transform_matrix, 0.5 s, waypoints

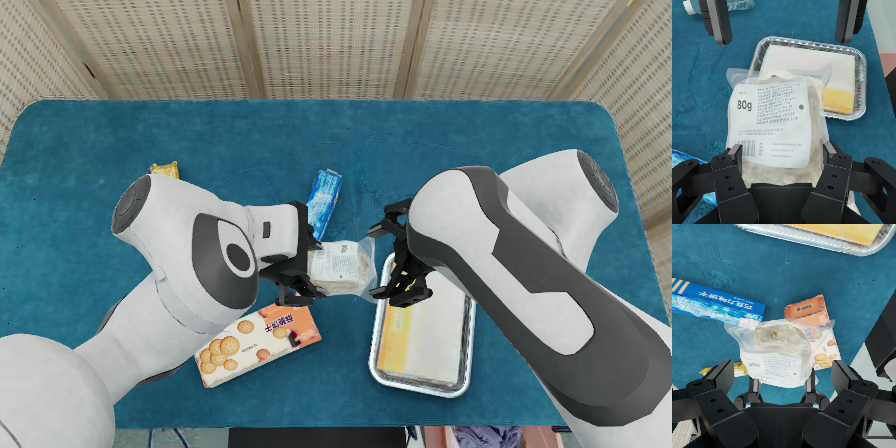R 422 -60 235, -3 58 -82, -100 -7 0, 85. L 418 22 189, 4 -58 -82, -100 -7 0, 59. Camera 225 -7 880, 37 1 -93, 5 -100 1
right matrix: 0.056 -0.998 -0.035 0.422 -0.815 -0.066 0.575 -0.060 -0.576 -0.004 -0.817 0.235; gripper: 0.085
left matrix: 0.054 -0.998 0.041 0.418 -0.815 -0.068 -0.576 0.022 0.577 -0.002 -0.817 0.189; gripper: 0.059

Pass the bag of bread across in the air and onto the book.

right matrix: 0.056 -0.998 -0.035 0.421 -0.815 -0.066 0.575 -0.030 -0.576 -0.004 -0.817 0.191
left gripper: 0.019
